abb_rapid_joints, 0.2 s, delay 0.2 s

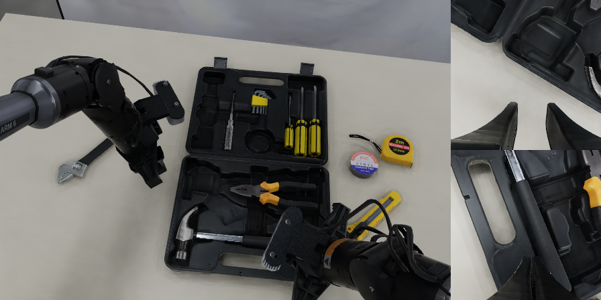R joints 36 88 -34 8 13 -38, 220 -73 76, 33 33 -88, 92 -33 22, 0. L joints -15 103 -65 -16 51 54, 334 173 97, 9 -24 -97, -83 -55 6, 23. Camera -7 -2 715, 52 9 -85, 17 -99 0
T_ROB_R: MoveAbsJ [36.0,88.3,-33.9,8.3,13.0,-38.2], vmax, fine, tool0;
T_ROB_R: g_MoveTo 0.0;
T_ROB_L: MoveAbsJ [-14.9,102.6,-64.7,-16.0,50.8,53.7], vmax, fine, tool0;
T_ROB_L: g_MoveTo 23.1;

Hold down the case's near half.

T_ROB_R: MoveAbsJ [36.4,90.1,-32.3,10.3,10.0,-40.0], vmax, fine, tool0;
T_ROB_L: MoveAbsJ [-23.1,104.6,-66.9,-20.1,54.5,57.1], vmax, fine, tool0;
T_ROB_L: g_MoveTo 22.7;
